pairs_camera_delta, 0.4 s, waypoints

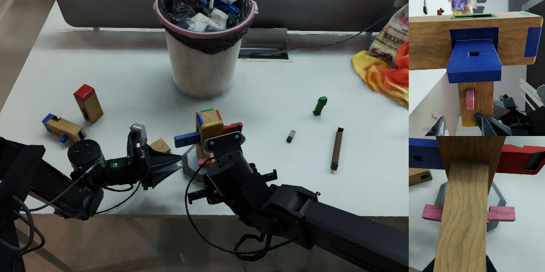R 38 83 655, -21 -16 97, 96 -20 17, 32. L -61 58 690, 98 -15 14, 2 -58 -81, 27. Camera 716, 2 -58 -81

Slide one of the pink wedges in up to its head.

R: position x=+0 y=+0 z=+0 rotation rx=-0.1 ry=-0.1 rz=+0.0 grip=-14 | L: position x=+11 y=+2 z=-4 rotation rx=+1.1 ry=+1.7 rz=+0.8 grip=-1
